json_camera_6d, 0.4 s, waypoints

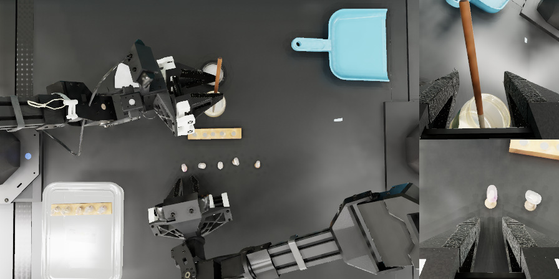R -46 88 757, -14 -70 70, 98 -20 -1, 22. L 8 -98 702, 95 -23 21, 31 82 -48, 38. Camera 778, -1 -3 -100
{"right": {"position": [-0.046, 0.088, 0.757], "rotation": [-0.152, -0.685, -0.713, 0.979, -0.204, -0.013], "gripper": 0.022}, "left": {"position": [0.008, -0.098, 0.702], "rotation": [0.060, -0.522, -0.851, 0.306, 0.821, -0.482], "gripper": 0.038}}

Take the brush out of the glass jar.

{"right": {"position": [-0.046, 0.089, 0.755], "rotation": [-0.150, -0.687, -0.711, 0.979, -0.204, -0.009], "gripper": 0.022}, "left": {"position": [0.011, -0.100, 0.700], "rotation": [0.056, -0.517, -0.854, 0.305, 0.824, -0.478], "gripper": 0.038}}
